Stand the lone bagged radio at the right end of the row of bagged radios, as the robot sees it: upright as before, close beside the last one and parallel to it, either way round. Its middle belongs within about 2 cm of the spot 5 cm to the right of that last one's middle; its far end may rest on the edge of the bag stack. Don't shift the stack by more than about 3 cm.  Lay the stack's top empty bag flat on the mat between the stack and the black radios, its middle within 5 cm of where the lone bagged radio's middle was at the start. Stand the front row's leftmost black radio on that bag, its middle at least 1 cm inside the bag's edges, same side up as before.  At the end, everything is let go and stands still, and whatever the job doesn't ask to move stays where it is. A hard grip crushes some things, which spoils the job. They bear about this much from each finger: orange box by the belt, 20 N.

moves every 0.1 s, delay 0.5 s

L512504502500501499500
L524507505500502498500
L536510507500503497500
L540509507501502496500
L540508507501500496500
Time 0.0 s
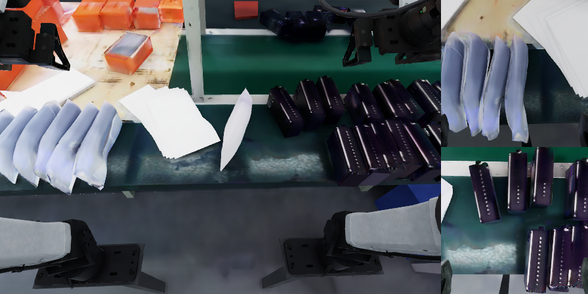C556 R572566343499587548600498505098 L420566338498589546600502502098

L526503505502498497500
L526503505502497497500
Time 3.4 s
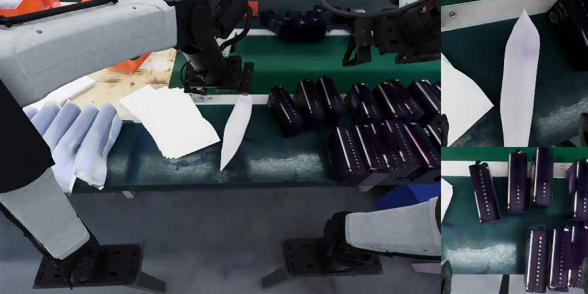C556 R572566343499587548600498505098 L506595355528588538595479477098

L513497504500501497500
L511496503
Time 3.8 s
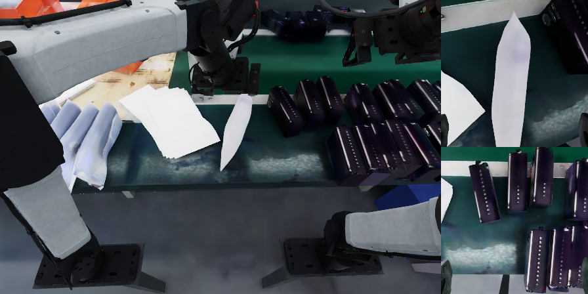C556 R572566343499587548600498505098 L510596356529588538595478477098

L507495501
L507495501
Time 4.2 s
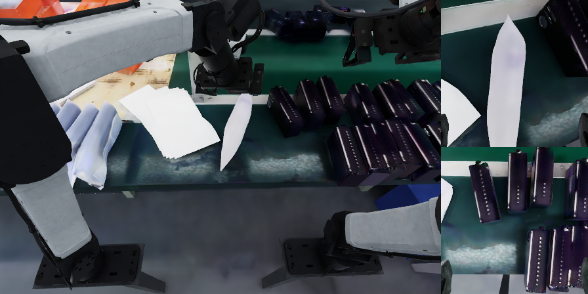C556 R572566343499587548600498505098 L512596356530587538595478476098

L503499499
hold
hold
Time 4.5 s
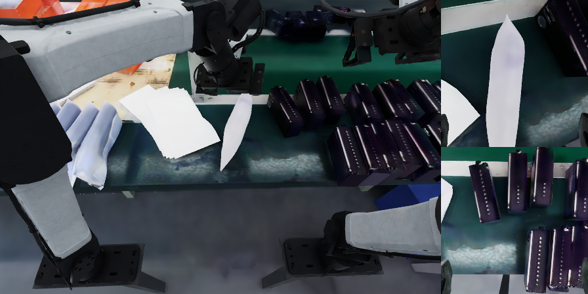C556 R572566343499587548600498505098 L512596356530587538595478476098

hold
hold
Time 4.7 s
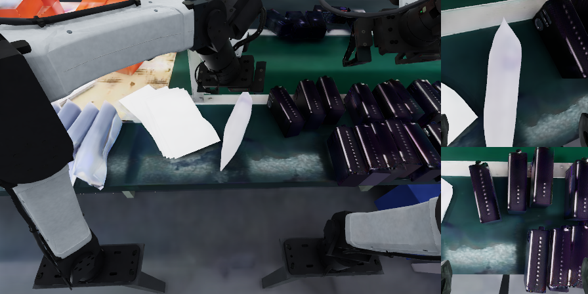C556 R572566343499587548600498505098 L513595357531587539594477476098

hold
L502507501499500503500
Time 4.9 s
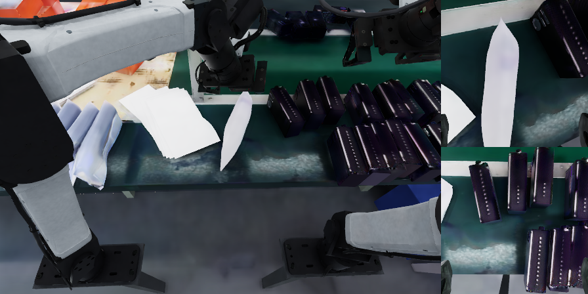C556 R572566343499587548600498505098 L513595357532587538594476476098

L503515502497501505500
L504529502494501510493
L502541500491502515493
L500547499490502518490
L497548498490503520494
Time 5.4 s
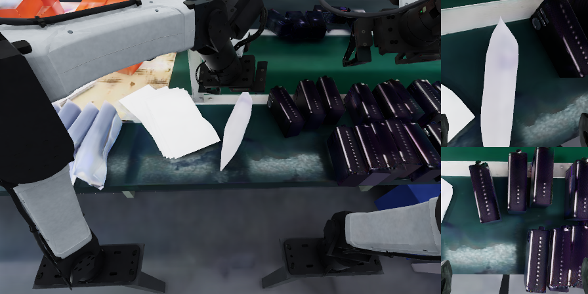C556 R572566343499587548600498505098 L514595357532587538594476476098

L493546498492502519492
L490543499494502518495
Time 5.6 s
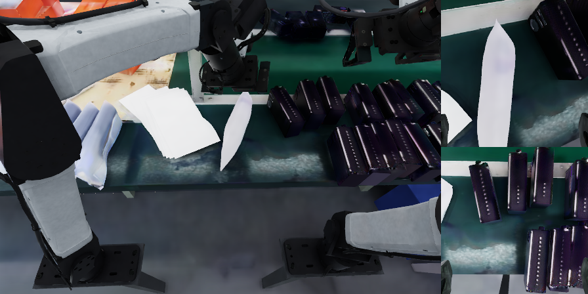C556 R572566343499587548600498505098 L515597358531587537594477476097

L488537498495501515494
L488532500496501513500
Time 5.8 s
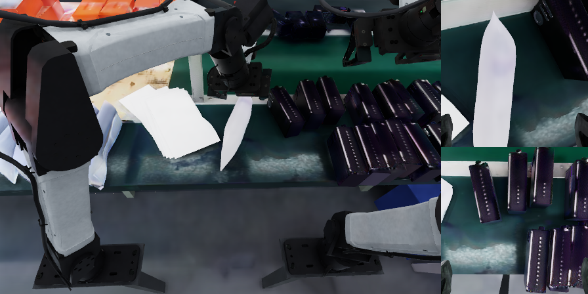C556 R572566343499587548600498505098 L518603358527591533595480476091

L489519499498501510460
L490509499499501508460
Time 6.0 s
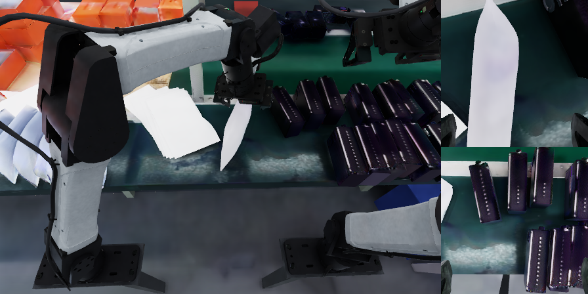C556 R572566343499587548600498505098 L519611359520594528596487475086

L491503498500501506460
L494502497499501504460
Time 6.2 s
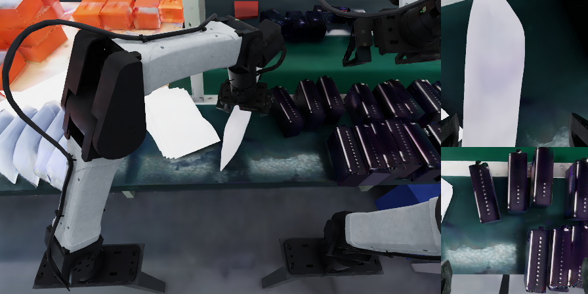C556 R572566343499587548600498505098 L519618359514596524597492475082

L495502497499501503464
L495502497499501503465
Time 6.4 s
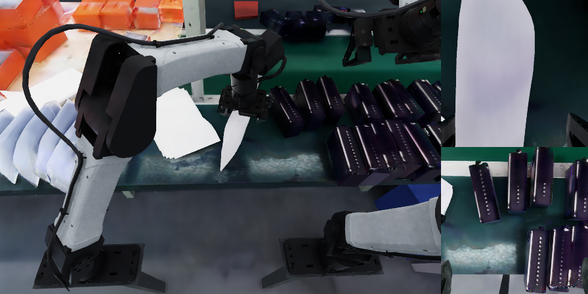C556 R572566343499587548600498505098 L519623359510597522597496475071

L495502497499501503465
L495490498500501503490
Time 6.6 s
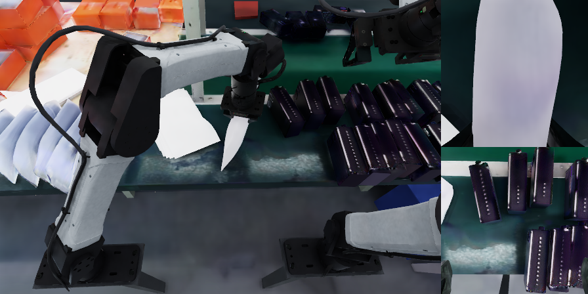C556 R572566343499587548600498505098 L518624360507597523597499475039

L495478498
L489461500
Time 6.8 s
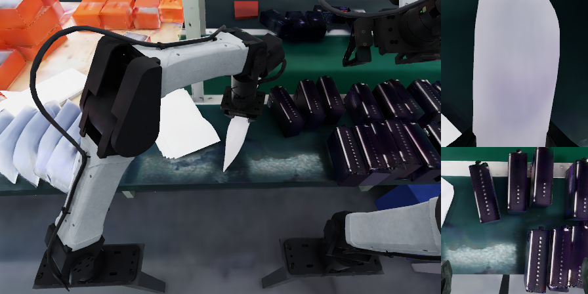C556 R572566343499587548600498505098 L518624360507597523597499475037

L484446504
L485456504
L486473502
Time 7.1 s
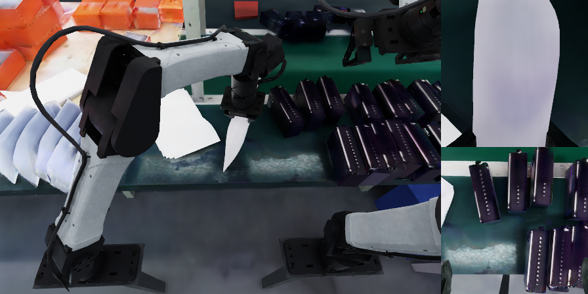C556 R572566343499587548600498505098 L518624359506597523597499475037

L485491500
L487493501
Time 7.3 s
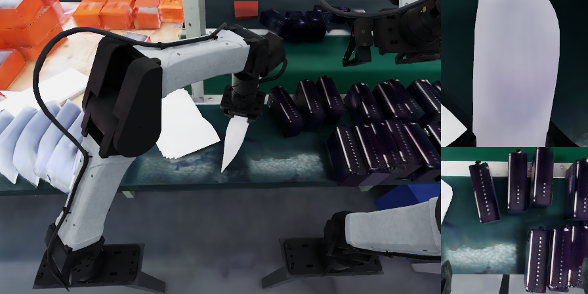C556 R572566343499587548600498505098 L517622359505598521597501474037

L491492504
L493492505
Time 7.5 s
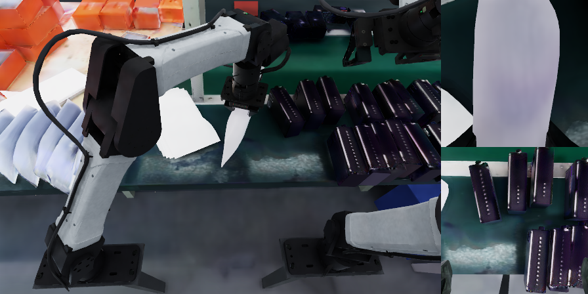C556 R572566343499587548600498505098 L518614359506597522596500473037

L494492505
L496492504
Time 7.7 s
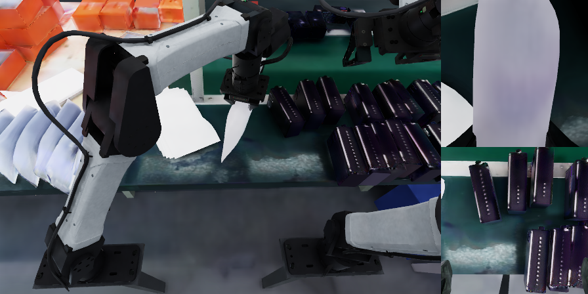C556 R572566343499587548600498505098 L517611359505597522596501472037

L498492501
L500493500
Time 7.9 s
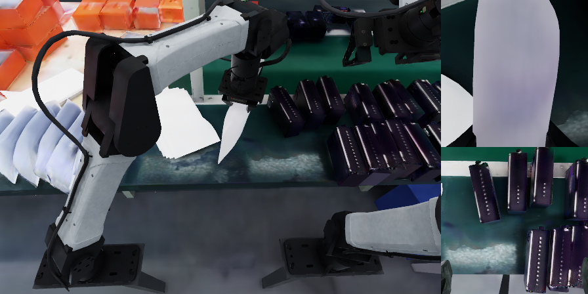C556 R572566343499587548600498505098 L516611358504598520596502472037

L501493500
L500493500
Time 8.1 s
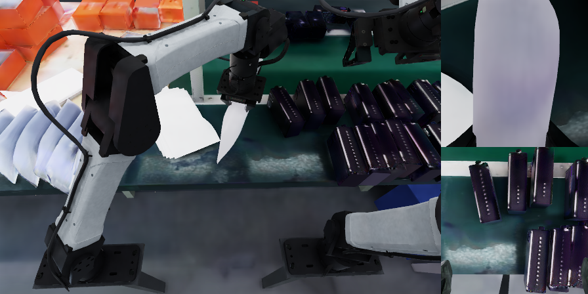C556 R572566343499587548600498505098 L515611359503598520596502473037

L500494500
L501496499
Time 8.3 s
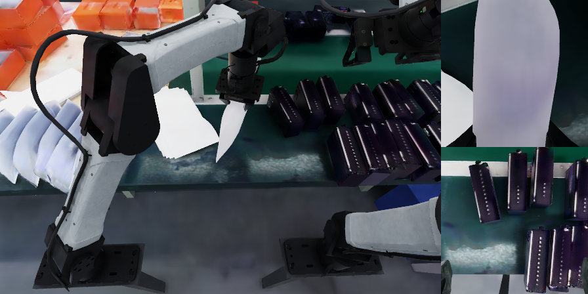C556 R572566343499587548600498505098 L514611359503598521596503474037

hold
L501502500
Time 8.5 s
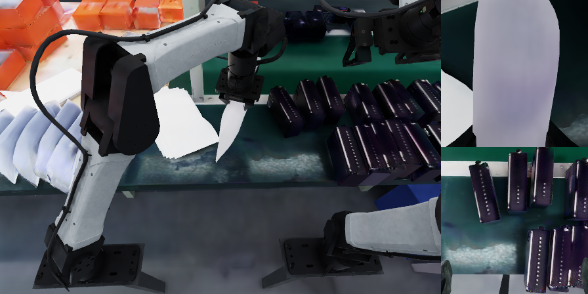C556 R572566343499587548600498505098 L514611359503598521596503474037

L501503500
L501503500
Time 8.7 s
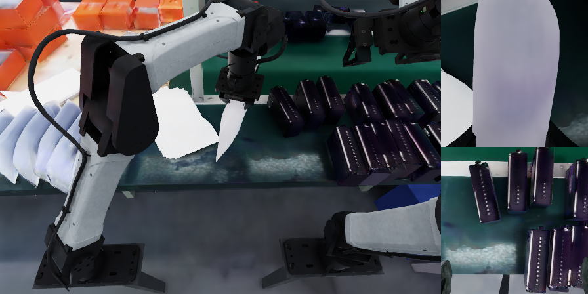C556 R572566343499587548600498505098 L514610359504598521596502474037

L501503500
L500503500
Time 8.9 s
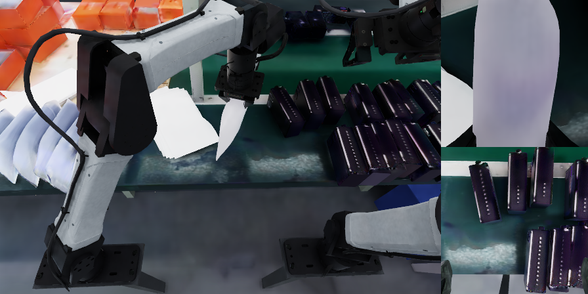C556 R572566343499587548600498505098 L514609359504597522596502474037

L500503500
L500503500
L500503500
L501502500
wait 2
L490499497500499500490
L479496493500497500490
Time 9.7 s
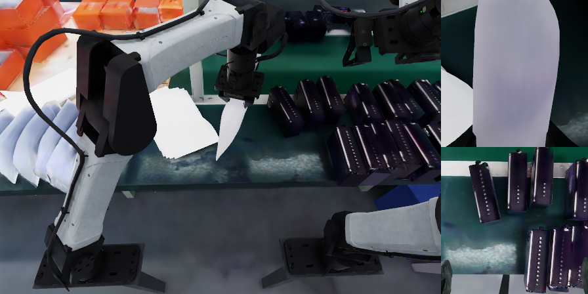C556 R572566343499587548600498505098 L514609359504597522596502474037

R493506502498499502495 L466492489500496499490
R487512504496497503495 L459482490502494498490
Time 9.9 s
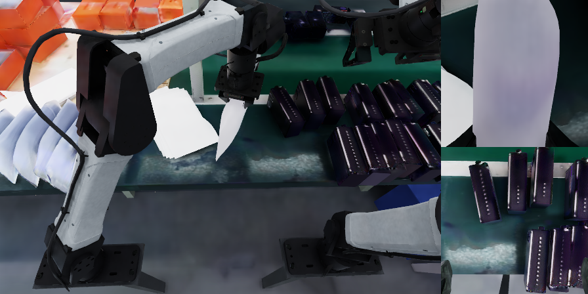C556 R572566343499587548600498505098 L514609359504597522596502474037

R482516506495496505500 L459477493503494496490
R474522510493495507492 L461480493504494496490
R468525512493494509492 L462486492503494497490
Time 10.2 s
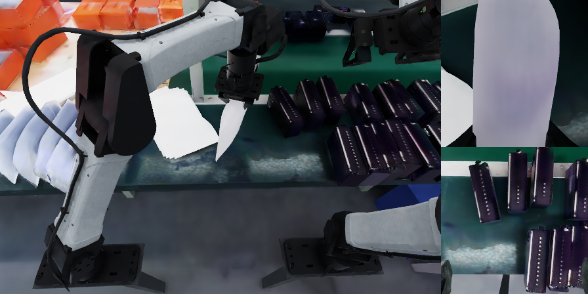C556 R572566343499587548600498505098 L513611358503598521597503474037

R463527513492493511495 L462492491501495498490
R472519509494495509500 L474493495501497499490
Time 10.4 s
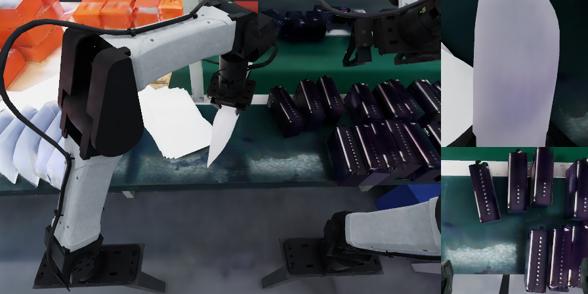C556 R572566344499588548600498506095 L506612355500598519597504476037

R472518509494496509491 L473494496501497498490
R469520510494495510491 L470495494501497498490
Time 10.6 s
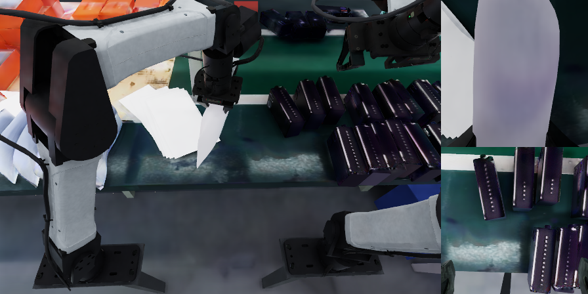C556 R569569344496590544600500508092 L499608354501598520598503480037

R463526511492494511495 L462497491500496499490
R469522509493495510500 L470495493500497499490
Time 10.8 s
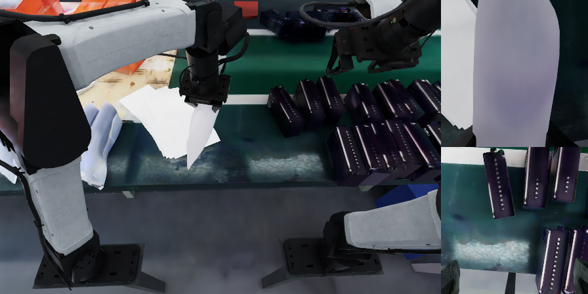C556 R565574346491591540599504512086 L492606352501598521599503484037

R469521509493495510492 L472496495501497498490
R467520509493494511492 L471499494501498498490
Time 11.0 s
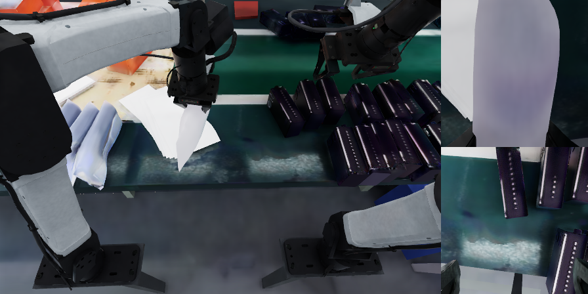C556 R561578348487592536599508515084 L487606351500598522599503486037

R462525510491493512495 L463501492500497498490
R469521507492494510500 L471499495
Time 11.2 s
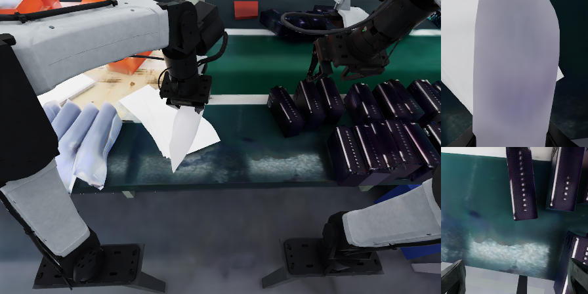C556 R556581349483593532598512517077 L482606350500598522599503489037

R468521507492495510491 L473498496500498498490
R466521507492494511491 L473500495500498498490
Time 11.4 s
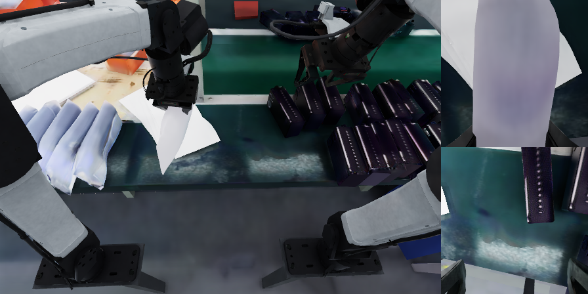C556 R552586351478594527597517519076 L476605349499598522600503492037

R461525508490493512495 L465503493500497498490
R468521506491494510500 L472502494
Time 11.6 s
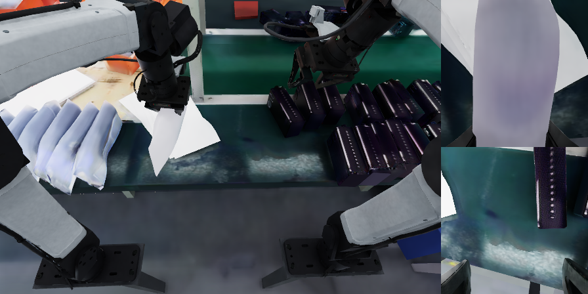C556 R548589353474593524595521522070 L470605348498598522600503494037

R468520506492494510492 L473501495500499498490
R466517507492494511492 L473502496500499497490
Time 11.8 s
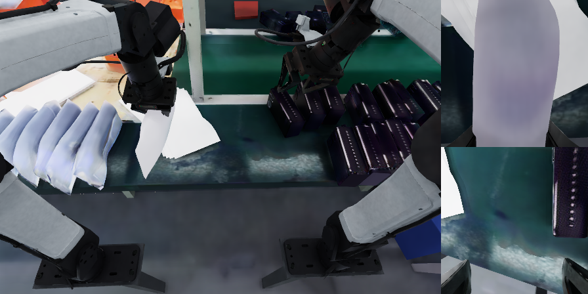C556 R543593354469593518594526524068 L464605347497597522600503497037

R461520509491493512495 L466504494500498497490
R467515508493494511500 L473503495
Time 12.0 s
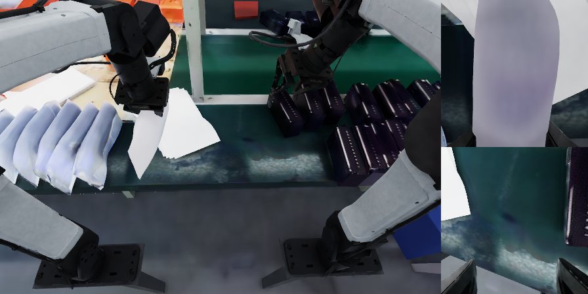C556 R539597356465593514592531525061 L459605346497597522600503500037

R467515507493494511491 L479510498500500498490
R466514507493494512491 L482518502
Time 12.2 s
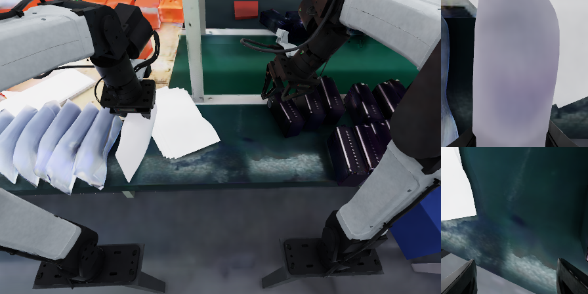C556 R535602357461592508590535526059 L453606345496597522600504503037

R461519509491492513495 L479526503500500497490
R468516505492493511500 L484520504
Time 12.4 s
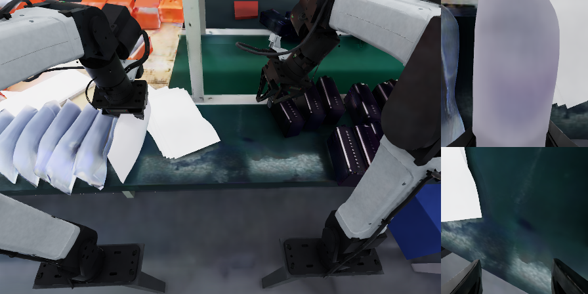C556 R531606358458591503587540528053 L448606344496597522600503505037

R470518499491493511491 L492521509502501497490
R471520495491492512491 L500524512503503497490
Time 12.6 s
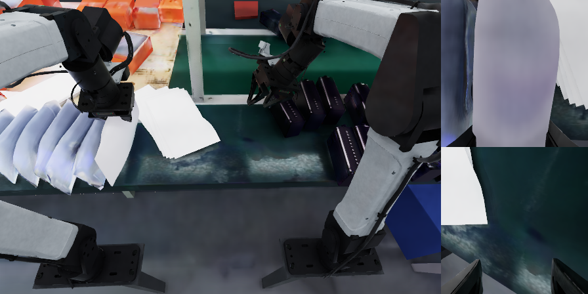C556 R526611360454589498585544528051 L442607343495597522600504508037

R468525494491491513495 L501531513502503497490
R473521494492492511500 L501527511501502497490
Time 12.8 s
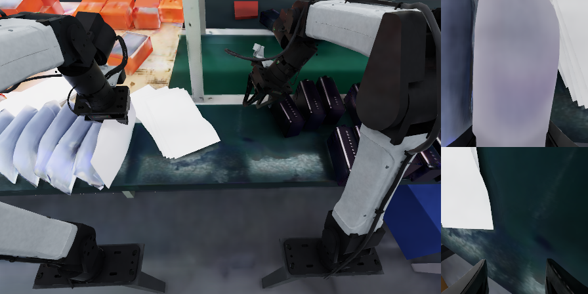C556 R522614362451587494582549529044 L438610342495598521600503509037

R477519492493493510495 L502517510501501497490
R480514493495494510495 L503508508501501497490
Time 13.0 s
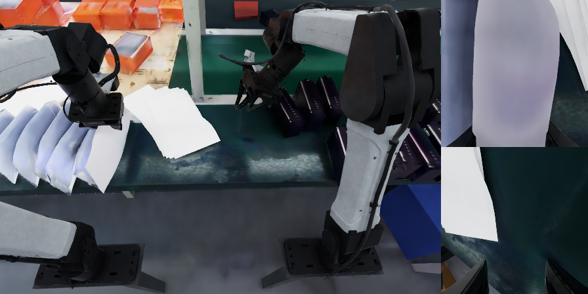C556 R518619363448584488580553529042 L434614342494598520599504511037

R481513494495495510500 L503504506501501497490
R483513493495495509500 L503505504
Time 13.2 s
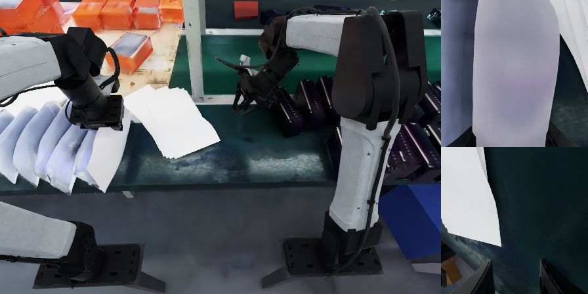C556 R514623363445582483577558529036 L434617343494597522599504510037

R485512493496496507500 L503505502499501497490
R488509494497497505500 L503505502498501497490
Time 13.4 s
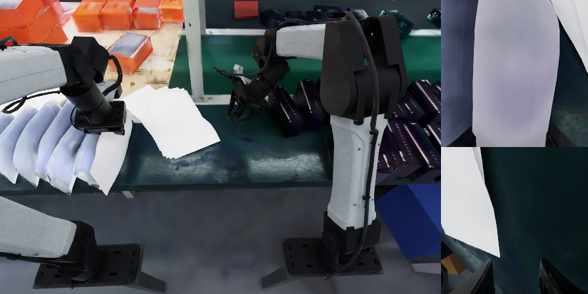C556 R511628361443579477573562528035 L434621343495598521600504509037

R489507494497498504500 L503505501
R491508493497499504500 L502503501
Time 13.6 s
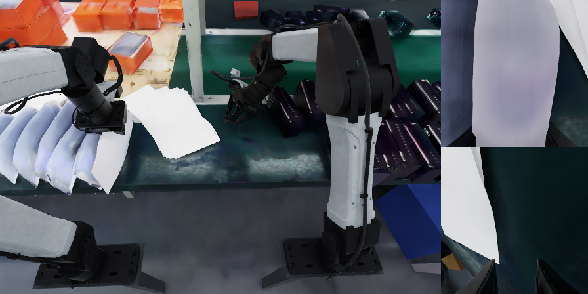C556 R509631361441577475571564529031 L434621345495597523600503509037

R492509491496499503500 L502500502
R493510490495499503500 L501498502
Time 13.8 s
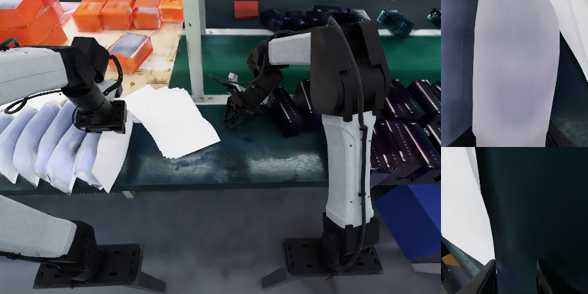C556 R507634361439575473569567529031 L434621345495597523600503509037

R494513490495499501500 L500498502
R495513490495499500500 L500498502
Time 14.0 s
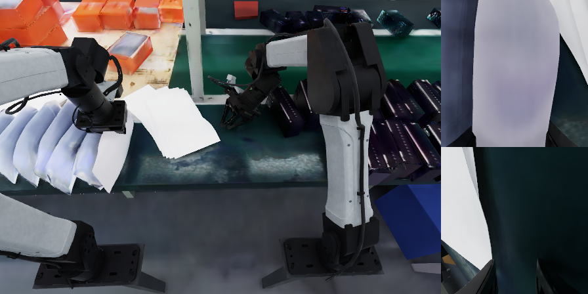C556 R506635361439574473568567530031 L434622345496597522600502509037

R496513490495499500500 L499498502
R496513490495499499500 L499498502
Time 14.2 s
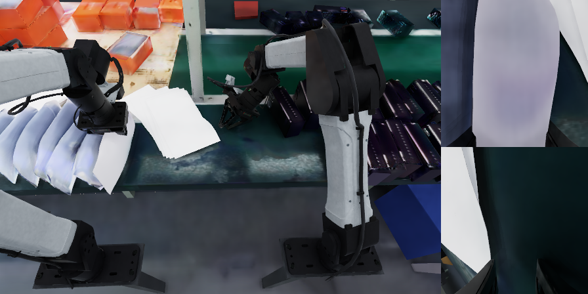C556 R505636361438574473567568531031 L434623345497598521600501508037

R497513490495499499500 L499498502
R498513489495498498500 L500498501
